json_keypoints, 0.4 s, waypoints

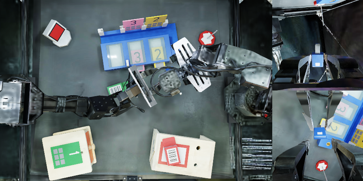R 98 -140 200, 2 26 -97, 85 50 15, 42. L 92 -117 157, 52 -86 -2, 85 51 16, 25. Camera -1 1 853, 5 -2 -100, 0 -100 2
{"right": {"points": [95.9, -171.3, 316.3, 71.7, -155.6, 195.8, 124.4, -124.3, 205.2]}, "left": {"points": [30.3, -13.9, 158.6, 111.2, -105.3, 160.4, 72.9, -128.2, 153.2]}}

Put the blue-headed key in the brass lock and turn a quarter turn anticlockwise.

{"right": {"points": [96.0, -164.6, 290.7, 72.1, -149.1, 170.1, 124.5, -117.6, 179.6]}, "left": {"points": [30.4, -13.7, 158.3, 106.8, -107.8, 159.2, 77.7, -125.2, 153.7]}}
